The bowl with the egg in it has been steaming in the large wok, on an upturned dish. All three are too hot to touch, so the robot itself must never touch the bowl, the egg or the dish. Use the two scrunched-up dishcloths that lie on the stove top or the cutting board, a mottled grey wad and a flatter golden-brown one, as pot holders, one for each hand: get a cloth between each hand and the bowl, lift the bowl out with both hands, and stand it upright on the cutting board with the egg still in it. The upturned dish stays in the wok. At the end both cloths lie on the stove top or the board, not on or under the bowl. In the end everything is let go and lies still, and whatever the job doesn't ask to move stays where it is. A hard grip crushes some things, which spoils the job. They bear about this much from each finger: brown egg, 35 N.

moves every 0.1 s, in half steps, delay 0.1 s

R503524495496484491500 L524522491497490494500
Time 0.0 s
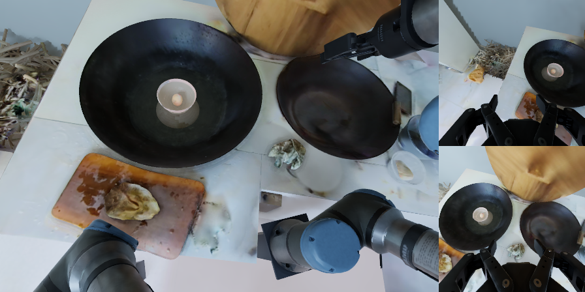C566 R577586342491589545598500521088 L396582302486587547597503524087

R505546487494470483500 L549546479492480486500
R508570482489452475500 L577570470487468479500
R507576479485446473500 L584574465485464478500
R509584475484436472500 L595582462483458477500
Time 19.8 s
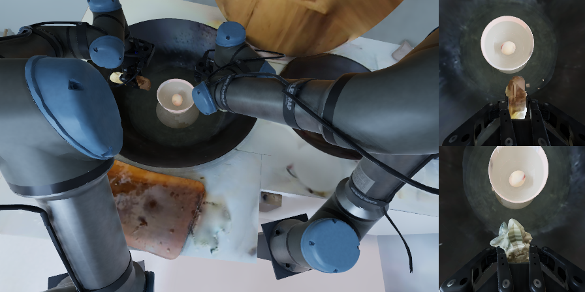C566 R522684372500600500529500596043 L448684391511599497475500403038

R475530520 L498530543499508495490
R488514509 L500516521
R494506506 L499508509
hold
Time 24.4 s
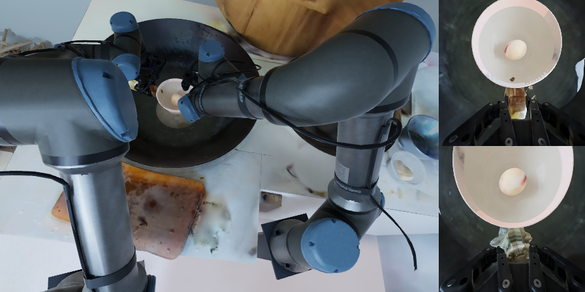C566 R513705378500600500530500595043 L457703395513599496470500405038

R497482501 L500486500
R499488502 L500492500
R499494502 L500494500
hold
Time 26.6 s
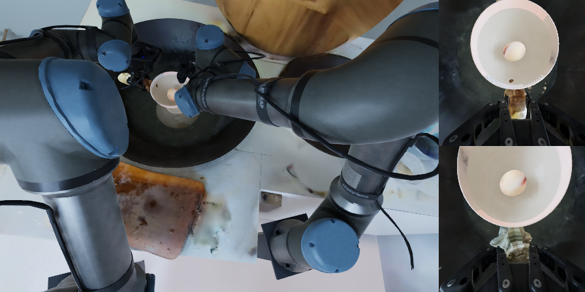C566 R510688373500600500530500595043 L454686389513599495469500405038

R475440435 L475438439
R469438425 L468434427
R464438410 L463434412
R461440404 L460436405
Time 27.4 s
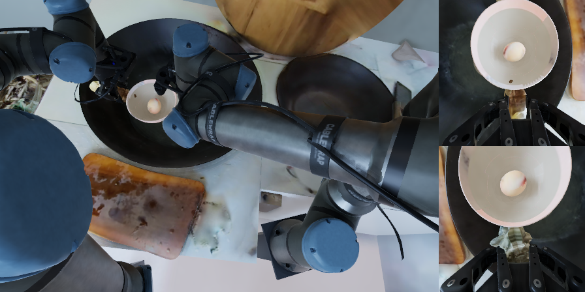C566 R497666342500600500530500595043 L442664358513599495469500405038

R456500392 L455498394
R453500385 L452500390
R451502380 L449500383
R451504380 L449500383
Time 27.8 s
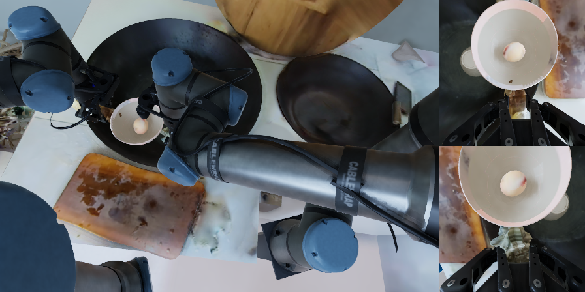C566 R488665322500600500530500595043 L433663338513599495469500405038

R453504385 L452502387
R454504391 L454502391
R461504404 L460502405
R465504413 L463504412
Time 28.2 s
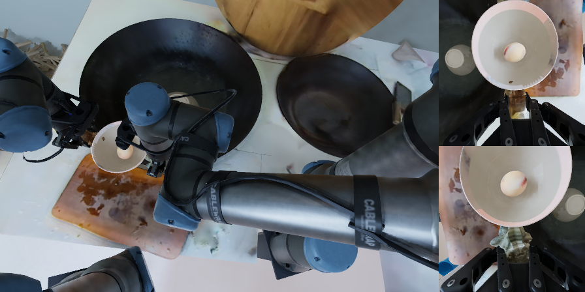C566 R480665301500600500530500595043 L425663318513599496469500405038

R470510423 L468510424
R471516426 L468514427
R475522435 L472520436
R477526439 L475522439
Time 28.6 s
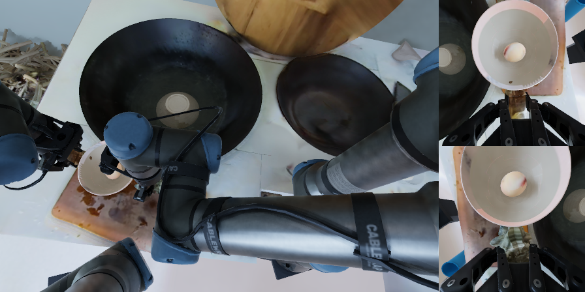C566 R474666287499600500530500595043 L419664303513599496469500405038

R483528453 L480524454
R487528463 L484524463
R493526480 L489522480
R496524486 L494520487
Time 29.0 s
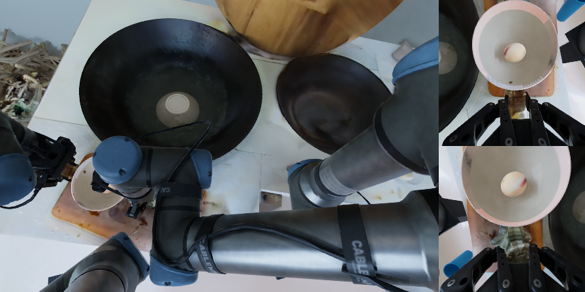C566 R470670279499600500530500595043 L416669295513599496469500405038

R499522495 L496518495
R500522496 L499520495
R502520497 L498518496
R504520498 L497516498
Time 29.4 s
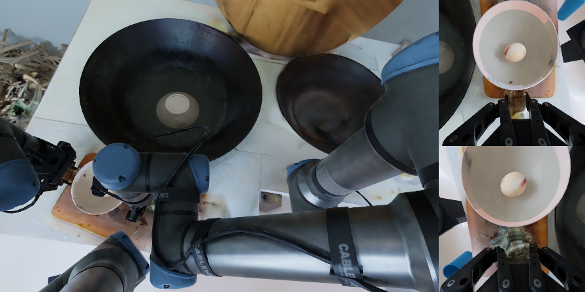C566 R470674278499600500530500595043 L415672294513599496469500405038

R511514497 L490510501
R515508497 L486506504
R527504493 L474502508
R534502489 L463500513
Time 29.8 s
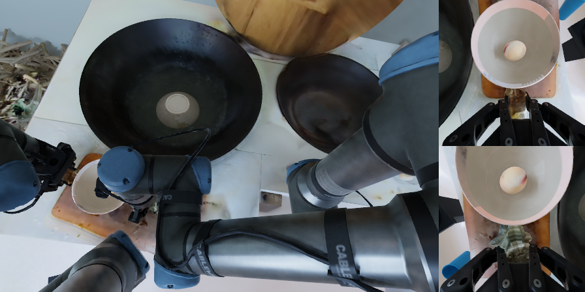C566 R471675277500600500530500595043 L414673294514599496469500405038

R540504486 L458500513
R539502488 L462500510
R525502493 L477500508
R511502497 L488500505
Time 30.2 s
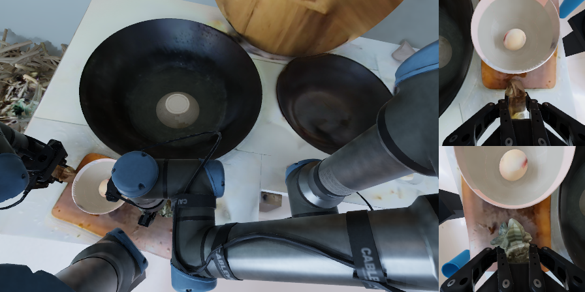C566 R478675275500600500530500595043 L407673296514599496469500405038

hold
R503504499
R502504501
hold
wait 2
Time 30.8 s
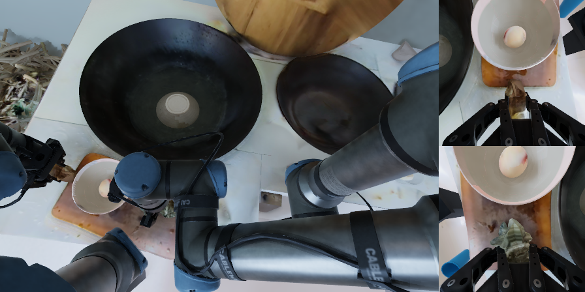C566 R478676275500600500530500595043 L407673296513599496469500405038

hold
R506500497 L480502507
R512502495 L460504514
R516500493 L448508519
R516500493 L452508519
R510500494 L467520513
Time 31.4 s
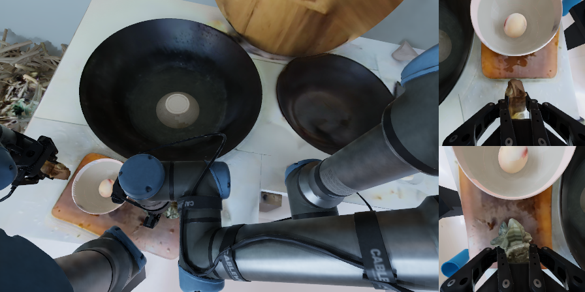C566 R480676274500600500530500595043 L400674299513599496470500405038

R506502497 L479530509
L490538501
L495536501
R501498498500500500518 L498522499500500500518
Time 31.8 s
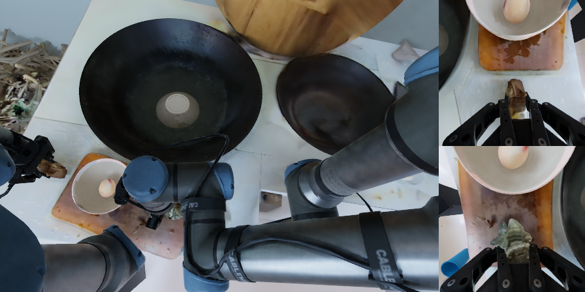C566 R482676274500600500530500595043 L396679301513599496470500405038

R501498498500500500518 L501510498500500500518
R501498498500500500536 L502500497500500500536
R500498500500500500529 L501498498500500500529
R500496500500500500522 L500494500500500500524
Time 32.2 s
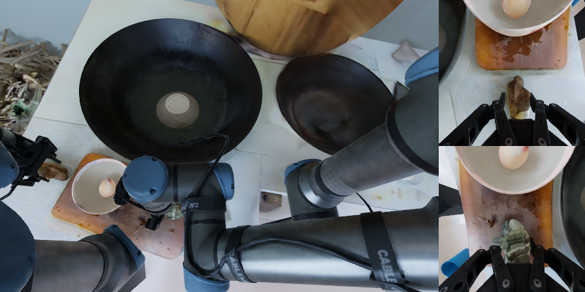C566 R482676273500600500530500595068 L395681301513599496470500405063

R500492500500500500509 L503492499500500500510
R498472499500500500509 L500472500500500500514
R497454501 L500456500500500500507
R497424501500500500505 L499424502500500500507
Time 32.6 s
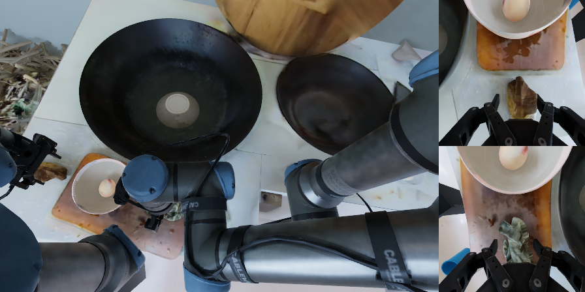C566 R482675273500600500530500595083 L396680300513599496470500405080

R497408501 L500408500
R497394501 L500396500
R498396499 L500398500
R498414499 L500416500
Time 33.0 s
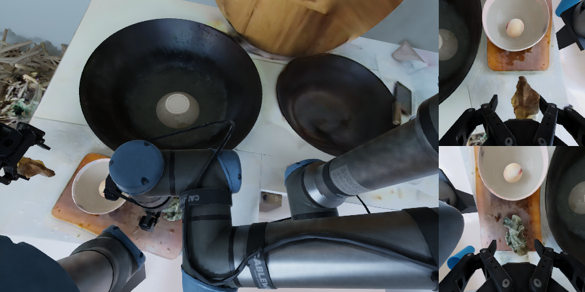C566 R482657273501600500530500595088 L396662300513599496470500405087

R498432499 L500432500
R497464501 L500464500
R497482501 L500484500
R500498500
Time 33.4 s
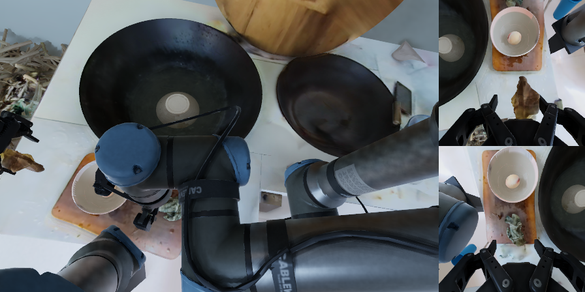C566 R482646273500600500530500595088 L396651300513599496470500405087

hold
hold
hold
hold
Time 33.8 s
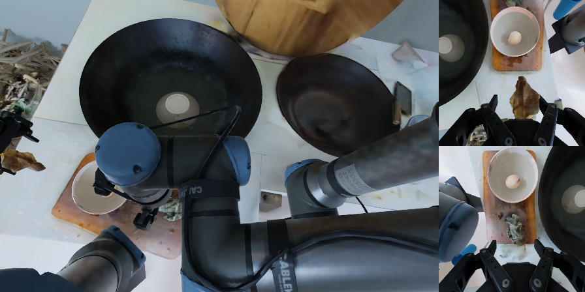C566 R482646273500600500530500595088 L396651300513599496470500405087

hold
hold
R483498525495490504500 L493506500503520502500
R468496548492482509500 L486514501506538501500
R450494575487474515500 L478522501508560502500
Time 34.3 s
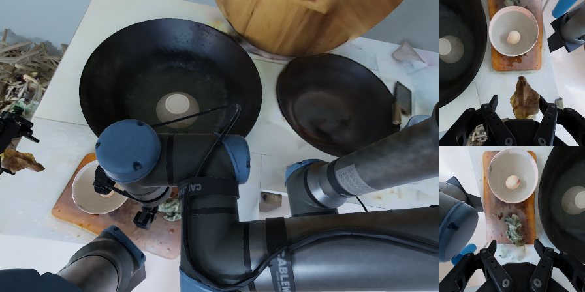C566 R480646276499600498527502596088 L395652300512599496464501407087

R446494582487472515500 L475524499509566501500
R438494592485466519500 L475528499509576501500
R436494592486464520500 L473528498509580501500
R430496587486462524500 L477530500510586503500
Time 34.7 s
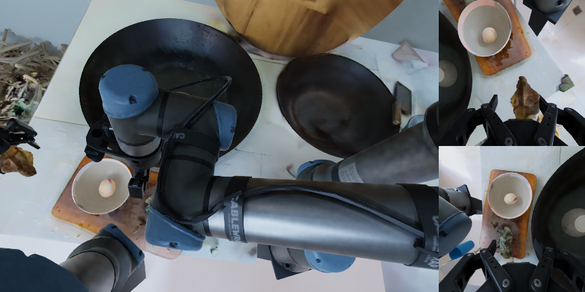C566 R470645291490599489508512599088 L390656300510599497428505431087

R427496580486462524500 L479530500510588503500
R415500571486462529500 L485532498509590505500
R408504567488462530500 L485532498507590504500
R393514566489462531500 L488534498506588506500
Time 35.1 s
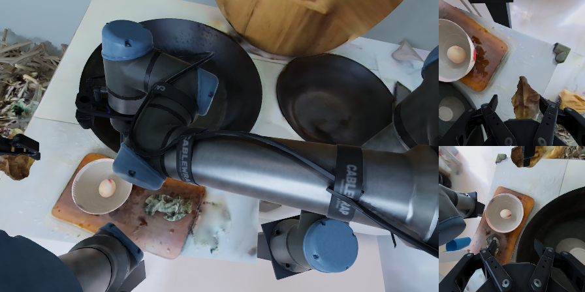C566 R456645305478595476481520596088 L387661300506600498402506481087

R383518567491460532500 L488536498505584503500
R375524565493462533500 L490538497504578505500
R375526562492464534500 L489538499502574504500
R379532555493468533500 L492536498502566504500
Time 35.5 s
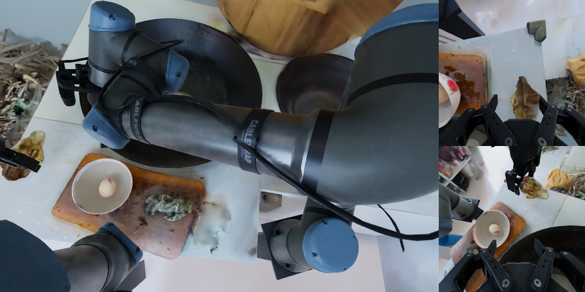C566 R435648317467587464454519587088 L385668300502600500406502533087

R383534551496470532500 L494534499501558503500
R401536536497474530500 L497528498501544503500
R413534527498476529500 L496524500501534503500
R433538512497480526500 L498516499500518500500
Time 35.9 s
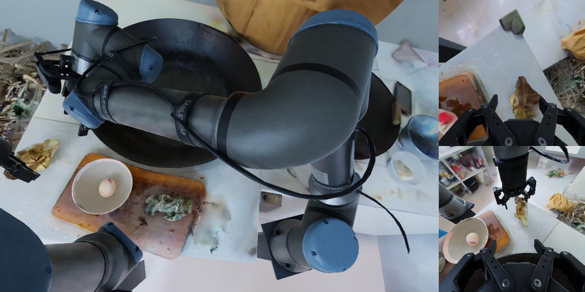C566 R415654325458578454436510576088 L383673300500600500423500563087

R441540506499482522500 L500514500500508500500
R454548497499486518500 L500510500
R456548493501490514500 L500510500
R464544491500494507500 L500508500
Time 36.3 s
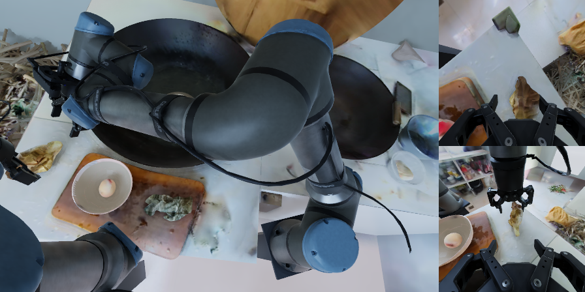C566 R405661326453572449428502569088 L383676300500600500426499568087

R470534492 L502506501
R484520496 L500504500
R495510497
hold
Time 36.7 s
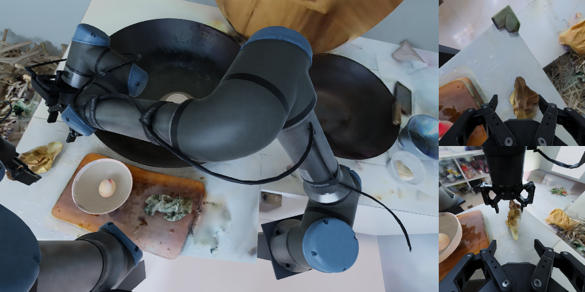C566 R400667324453571448426500567088 L383676300500600500426500568087

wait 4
R485520487
R470538471
R460552461
R461548464
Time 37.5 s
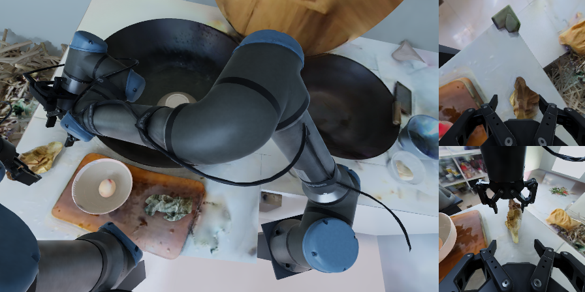C566 R397671321453571448426500567088 L383677300500600500426500568087

R469540470499500502492
R474532476499500502492
R482522483500500500483
R486518488500500500491
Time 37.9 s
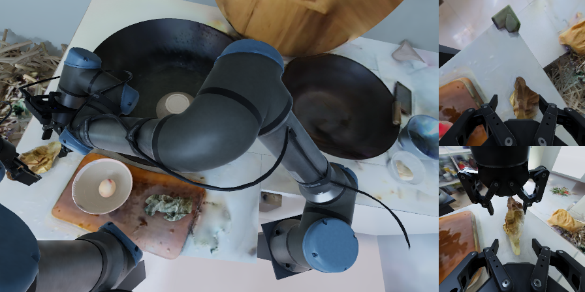C566 R392678316452570448426500567080 L383677300500600500426500568087

R492508493500500500460
R497502498500500500460
R498498499500500500460
R499498502500500500460
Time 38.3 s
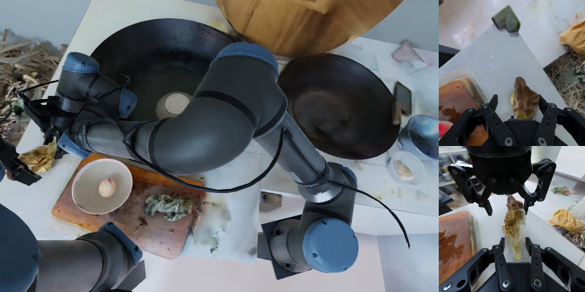C566 R391680315452571448426500567045 L383677300500600500426500568087

R497496501500500500464
R500498500500500500474
R500498500500500500486
R500500500502500501486
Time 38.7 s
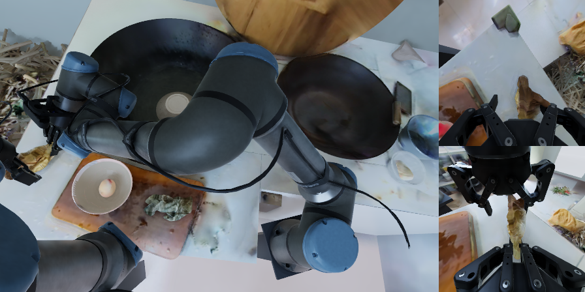C566 R391680315453571448426501567014 L383677300500600500426500568087

R500498500500500500486
hold
hold
hold
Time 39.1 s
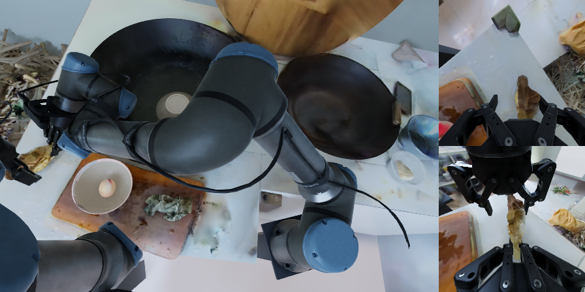C566 R391680314453571447426501567014 L383677300500600500426500568087

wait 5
L498500499
L494498499
L486498497
L480496495
L476496493
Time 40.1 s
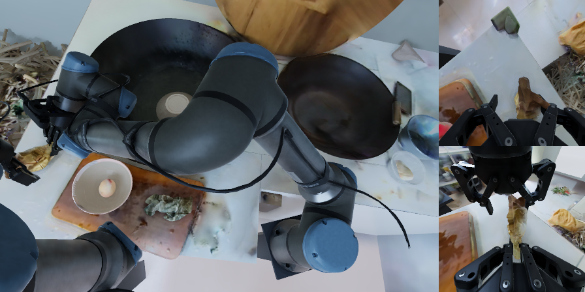C566 R391680315452571448426500567014 L382676299500600500426500568087

L476496493
L474494492
L474492490
L473490487
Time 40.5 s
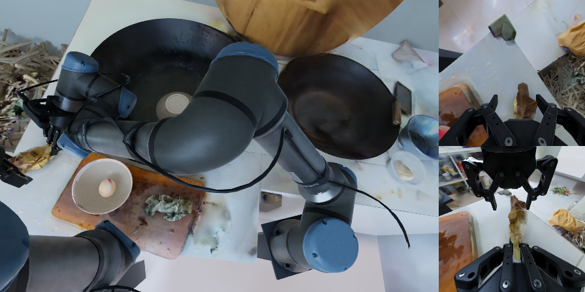C566 R391680315452571448426500567013 L377676298500600500426500568087

L473488487
L476488489
L481490489
L490494494
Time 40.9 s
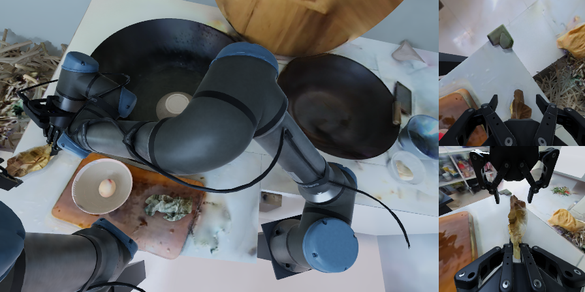C566 R391680315452571448426500567013 L373674295500600500426500568087

L494496499
hold
hold
hold
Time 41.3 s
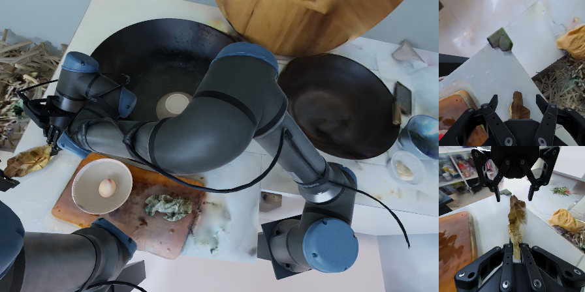C566 R391680315452571448426500567013 L372674295500600500426500568087

hold
R502504501504500498490 L498480496
R505506503507500495490 L493462492
R510508503510500490490 L488444489
R510508503510500490490 L486442488
R510508503510500490490 L486438488
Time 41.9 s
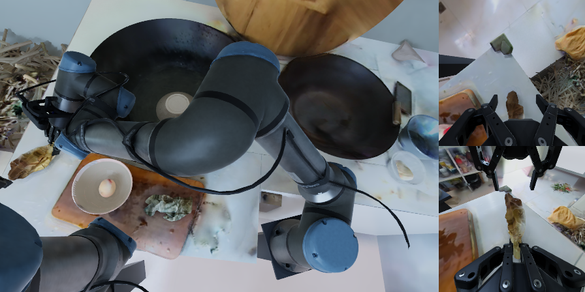C566 R392681315455575451426500568013 L371667294500600500426500568087

R507508504508500493490 L489438487
R506506501506500494516 L488434489
R503506499502500497517 L488432489
R503504499501500498533 L490434490
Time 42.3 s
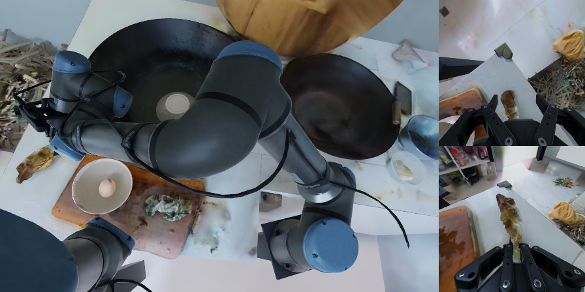C566 R393681316458579454426500568018 L369656291500600500426500568087

R499502497500500500523 L492440491
R498500499500500500533 L493452492
R498498499500500500523 L492462493
R504488505500500500529 L496480495
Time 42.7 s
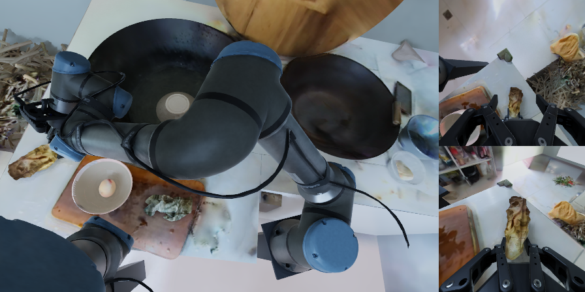C566 R393682316458579455426500568051 L367645290500600500426500568087

R512478511500500500518 L498490499
R520456521500500500525
R524442527500500500515
R527426529500500500512
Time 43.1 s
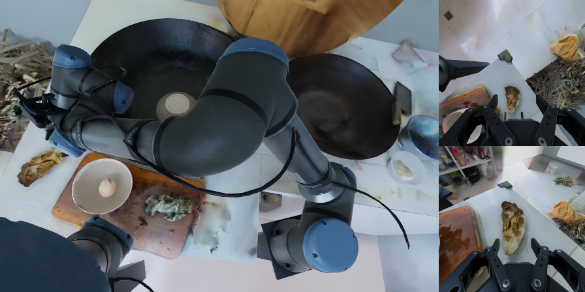C566 R395678317459579454426501568076 L367644289500600500426500568087

R526418531
R526402531
R525396533
R522408526
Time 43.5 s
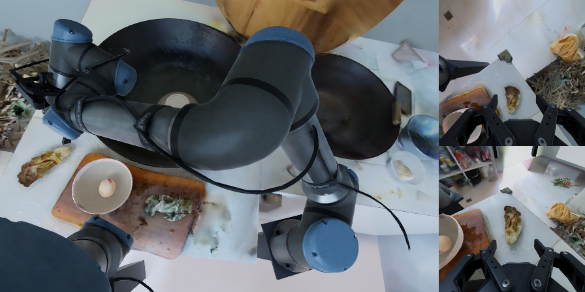C566 R400662323459579454426501568088 L367644289500600500426500568087

R518426522
R509458512
R505478507
R499494502
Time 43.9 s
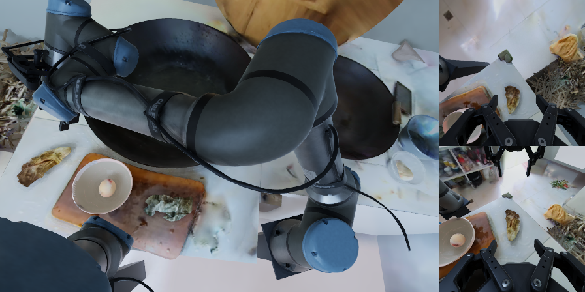C566 R403651326459579454426501568088 L367644289500600500426500568087

hold
hold
hold
hold
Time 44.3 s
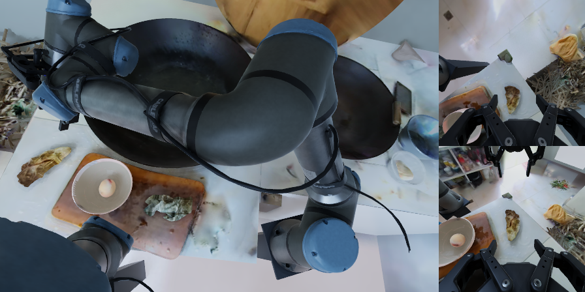C566 R403651327459579454426501568088 L367644289500600500426500568087

hold
hold
hold
hold
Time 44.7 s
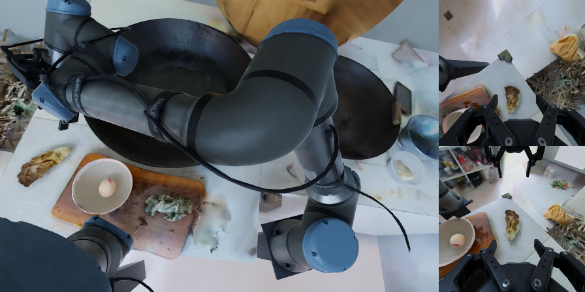C566 R403651327459579454426501568088 L367644289500600500426500568087

hold
hold
hold
hold
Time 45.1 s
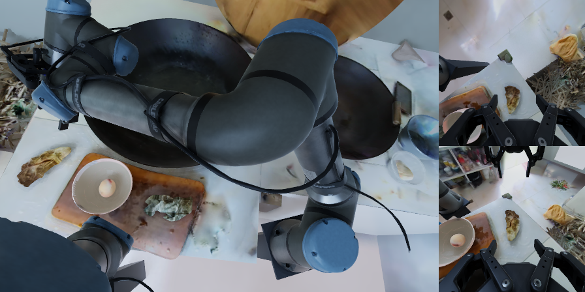C566 R403651327459579454426501568088 L367644289500600500426500568087

done
